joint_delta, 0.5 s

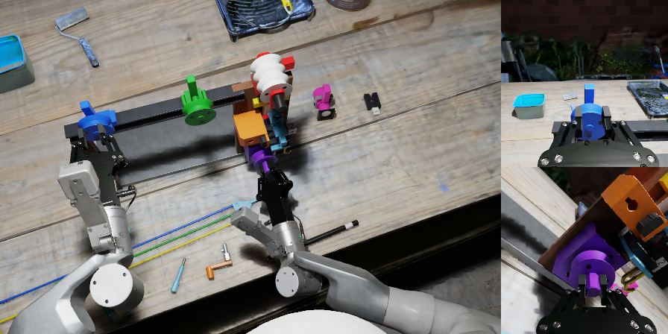R joints 8 29 -54 -104 -3 35 -51, 485 -128 107, 100 -8 -2, -4 -70 71, 16. L joints -79 59 83 -130 -84 2 66, 525 172 384, 100 -4 1, -4 -100 1, 24. Camera 119 34 1067, 37 -12 -92, -31 -95 0

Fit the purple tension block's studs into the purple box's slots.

R495511512491508509500484 L500500500500500500500501
